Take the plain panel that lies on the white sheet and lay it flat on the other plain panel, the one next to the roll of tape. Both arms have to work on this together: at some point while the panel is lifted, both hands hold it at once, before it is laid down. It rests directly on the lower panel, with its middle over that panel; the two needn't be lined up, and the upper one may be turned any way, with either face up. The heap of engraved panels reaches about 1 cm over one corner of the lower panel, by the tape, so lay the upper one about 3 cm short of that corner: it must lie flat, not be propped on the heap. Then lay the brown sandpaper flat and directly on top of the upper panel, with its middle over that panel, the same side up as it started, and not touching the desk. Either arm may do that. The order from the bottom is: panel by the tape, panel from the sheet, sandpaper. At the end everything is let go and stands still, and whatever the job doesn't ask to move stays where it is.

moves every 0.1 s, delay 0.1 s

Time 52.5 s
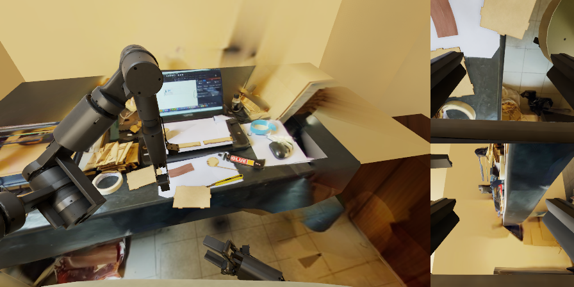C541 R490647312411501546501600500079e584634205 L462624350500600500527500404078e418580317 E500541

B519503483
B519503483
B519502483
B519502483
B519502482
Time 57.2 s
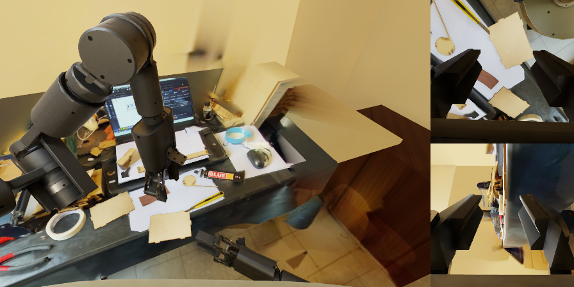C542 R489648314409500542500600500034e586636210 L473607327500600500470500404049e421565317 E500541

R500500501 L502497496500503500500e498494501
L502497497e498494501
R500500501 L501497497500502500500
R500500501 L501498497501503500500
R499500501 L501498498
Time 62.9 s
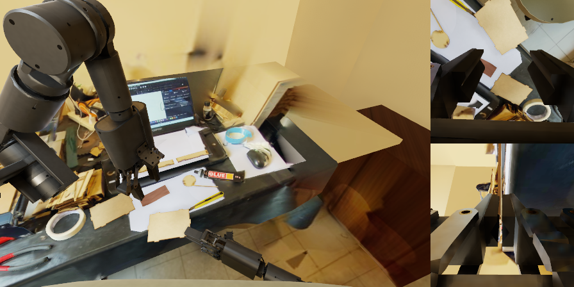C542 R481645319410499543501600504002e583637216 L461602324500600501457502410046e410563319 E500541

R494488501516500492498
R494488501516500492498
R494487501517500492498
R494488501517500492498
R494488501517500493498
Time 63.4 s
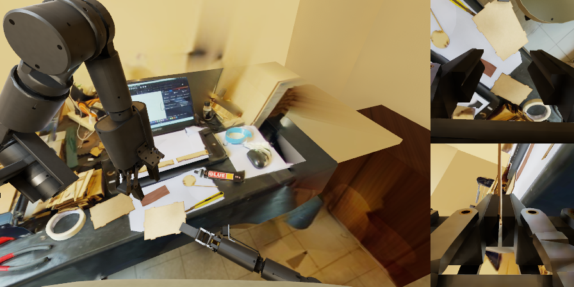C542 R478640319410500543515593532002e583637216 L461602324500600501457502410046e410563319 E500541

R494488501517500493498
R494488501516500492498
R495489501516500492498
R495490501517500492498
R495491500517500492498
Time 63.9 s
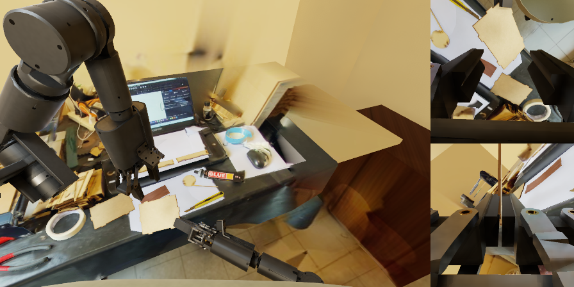C542 R475633320410500543529572562002e583637218 L461602324500600501457502410046e410563319 E500541

R496491500517500492498e507502506
R496492501517500492498e508502507
R496493501517500492498
R497494500517500493498
R497494500517500493498
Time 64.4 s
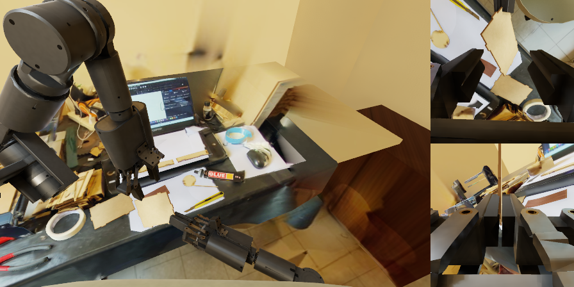C542 R473628320410500543539542582002e585638221 L461602324500600501457502410046e410563319 E500541

R498495501516500492498
R498496501516500492498
R498496500517501492498
R499497500517501492498
R493486501512500495498e502501511
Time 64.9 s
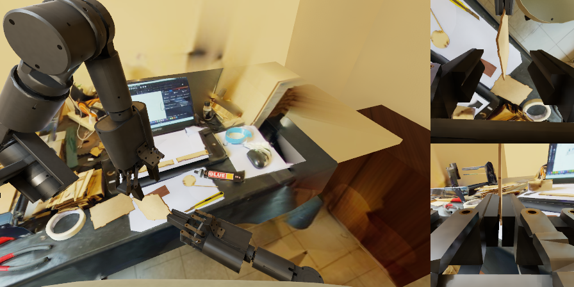C542 R472626320410500543543511590002e586638224 L461602324500600501457502410046e410563319 E500541

R487474502507500497498
R492471502504500498498
R498473501
R500485500
R500497500
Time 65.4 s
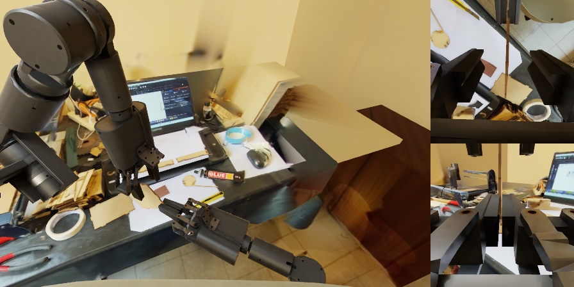C542 R468613321410499543543500590002e584638228 L461602324500600501457502410046e410563319 E500541

hold
hold
hold
L500500500500500500460
L500500500500500500460
L500500501500500500466
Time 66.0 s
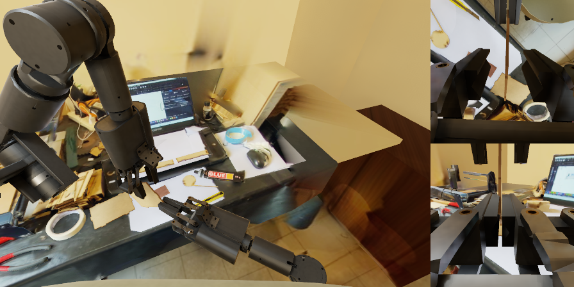C542 R468613321410500543543500590002e583638228 L461602324501600501457502410014e410563319 E500541

L500501500500500500486
hold
hold
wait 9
L500499500500500500540
L500500500500500500540
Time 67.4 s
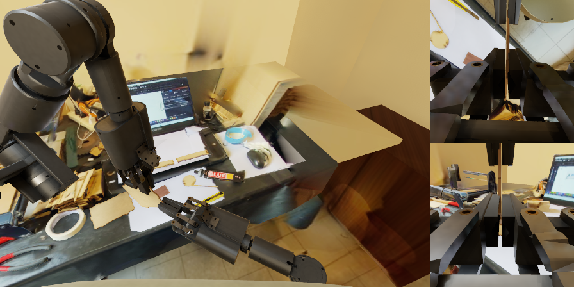C542 R468613321410500543543500590002e583638228 L461603324500600501457501410006e410564319 E500541

L500500500500500500540
L500500500500500500520
L500500500500500500506
hold
hold
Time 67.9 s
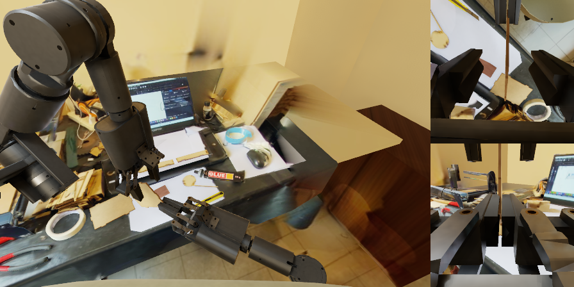C542 R468613321410500543543500590002e583638228 L461603324500600501457501410049e410563319 E500541

hold
R497505502496499500498 L500496500
R494510503492499501498 L500492500
R493511504491499501498 L500492500
R493510503491499501498 L500493500
R493507504488499501498 L498493503500499500500
R492504504483499501498e492498513 L495493506500498500500
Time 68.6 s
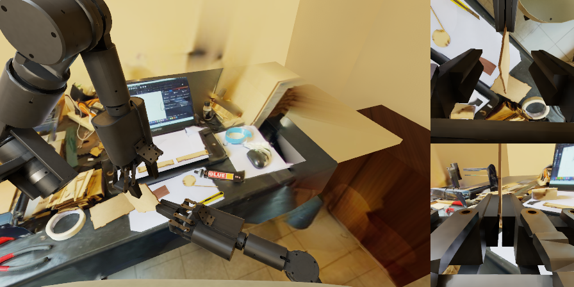C542 R465618322409505541541516590002e579637230 L460600325500600501457501410049e410561319 E500541

R492503505483499501498e493499518 L495498505500494500500
R491504505484498501498 L496502505500490500500
R490504505482498502498 L496505506500489500500
R489504506482499502498 L495506506500489500500
R488504506483499501498e498497526 L494507506500490500500
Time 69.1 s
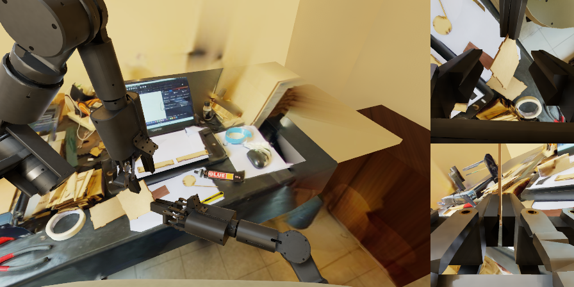C542 R460621325407516534538550578002e571635238 L458599328500600501473501404049e409561319 E500541

R489503506484498501498e505498531 L494507506500490500500
R494502504492498500498 L496505504500494500500
R493502504489499501498 L496506505500494500500
R489505505483499502498e499495523 L495508507499490500500
R493502503490499501498e510499522 L497505504499494500500
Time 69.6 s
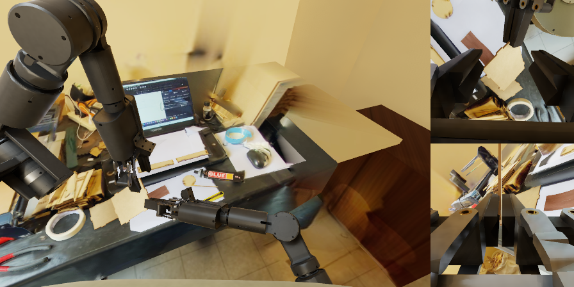C542 R455623328406521528535569564002e569633247 L455603330500600501487501401049e406563319 E500541

R495502505491499500498 L496505504500494500500
R491505505484498501498 L494507506500491500500
R489504505482498502498e499492524 L494508507500490500500
R489504504482498502498e504492526 L494508508500489500500
R491506505487499501498 L495507506500492500500
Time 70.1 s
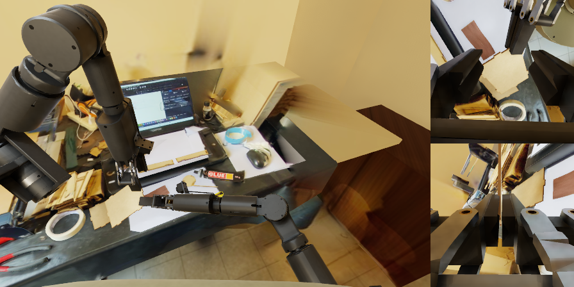C542 R450626331405526517531586540002e569630260 L452606334500600501506501400049e403566319 E500541

R491506506490499501498 L496505504500494500500
R490506505491499501498e503493517 L497505504500494500500
R491506505492499501498e507494518 L497504503500495500500
R496504503496500500498 L498502502
R496503502496500501498 L499502502500498499500e502506499
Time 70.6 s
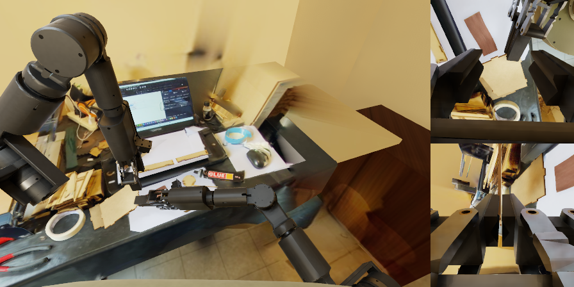C542 R446629333404527512529592526002e569626268 L451609336500600501515501401049e402568318 E500541

R495506503494499501498 L498503502500496500500e502507499
R495506503493499500498e506494515 L498504502500496500500
R495504502494500501498e509495515 L498503502500497500500
R496503502496500501498 L498503502500497500500
R496505502496499500498 L499502502500497500500
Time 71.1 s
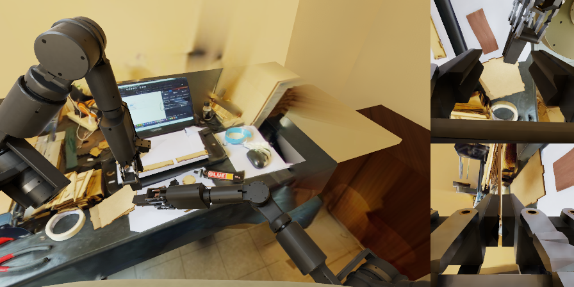C542 R444632334404526509527595516002e570624273 L450610337500600501522501402049e402570318 E500541

R497504502496499500498 L499502502
R497503502496500500498e505496509 L499501502500498500500
R497503501497500500498e507496510 L498501501
R498503502498500500498 L498502501500498500500
R498503501497500501498 L499502501
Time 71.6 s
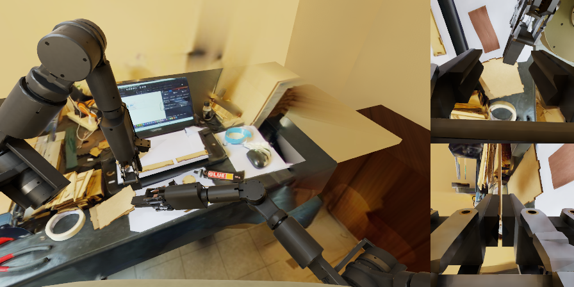C542 R442634335404527506527596510002e571622276 L449611338500600501525501403049e401571318 E500541

R498503501497500501498 L500501501
R498502501497500500498e503496508 L499501501500498500500
R498502501e505496509
R499502501498499500498 L499501501
R499502501 L499502501500499500500
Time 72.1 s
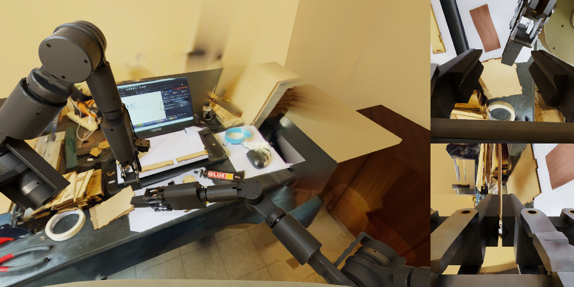C542 R441635335404526505526596505002e571620278 L449612339500600501528501404049e401571318 E500541

R498502501498500500498 L500502501500498500500
R498502501497500501498 L500501501
R498502500497500501498 L499501501500499500500
R498502501e504495508 L499501501500498500500
R498502501498500500498e505494509
